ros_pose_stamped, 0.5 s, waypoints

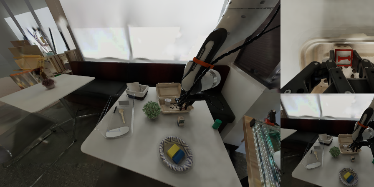R 433 -161 33, 0 0 -100, 76 65 0, 34. Camera 334 401 518, 56 -62 -56, -77 -63 -7
pose: {position: {x: 0.4334, y: -0.1611, z: 0.0329}, orientation: {x: -0.417, y: -0.909, z: 0.000, w: 0.001}}
gripper: {position: 0.0340}

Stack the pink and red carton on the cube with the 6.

pose: {position: {x: 0.4291, y: -0.1591, z: 0.0525}, orientation: {x: -0.417, y: -0.909, z: 0.001, w: 0.001}}
gripper: {position: 0.0002}
